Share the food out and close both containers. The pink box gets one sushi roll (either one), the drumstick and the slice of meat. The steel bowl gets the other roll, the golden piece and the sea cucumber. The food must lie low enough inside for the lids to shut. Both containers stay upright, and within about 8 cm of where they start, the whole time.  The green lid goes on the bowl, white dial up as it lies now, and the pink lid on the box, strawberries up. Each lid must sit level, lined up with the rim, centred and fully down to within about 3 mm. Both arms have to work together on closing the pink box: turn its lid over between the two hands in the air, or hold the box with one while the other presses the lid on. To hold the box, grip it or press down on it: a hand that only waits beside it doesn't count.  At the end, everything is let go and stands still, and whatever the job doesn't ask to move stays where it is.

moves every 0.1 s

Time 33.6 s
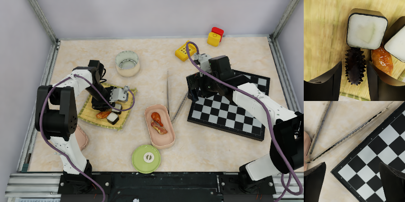C561 R540708376462575555588511546087 L440734372529596498494500400040

L505509499
L505510499
L500500500500500500500
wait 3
L501500500500500500460
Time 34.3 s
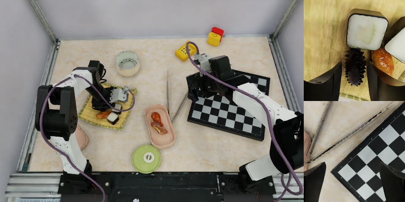C561 R540708376462575555588511546087 L440735372529596498495500400033

L501500500500500500460
L501500501500500500474
L501500500500500500475
L501500500500500500475
L501500500500500500475
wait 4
L501491502
L502481504
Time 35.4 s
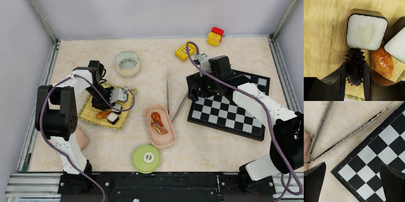C561 R540708376462575555588511546087 L440735372529596498495500400025

L503462508
L505445512
L511442522503501499490
L517447527505503499490
